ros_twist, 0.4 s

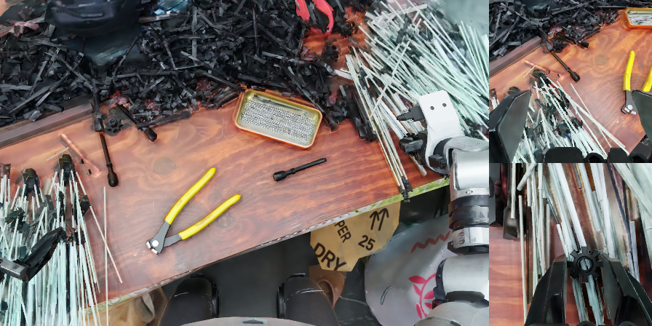R 347 -276 13, 48 18 -86, 32 -95 -2, 24. L 165 277 183, 76 -31 -58, -35 -93 4, 81. Camera 74 2 738, 30 1 -95, 2 -100 0

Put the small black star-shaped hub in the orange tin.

right_twist: {linear: {x: -0.001, y: 0.000, z: 0.030}, angular: {x: 0.00, y: 0.00, z: 0.00}}
right_gripper: {position: 0.000}
left_twist: {linear: {x: 0.000, y: 0.000, z: 0.000}, angular: {x: 0.00, y: 0.00, z: 0.00}}
left_gripper: {position: 0.081}
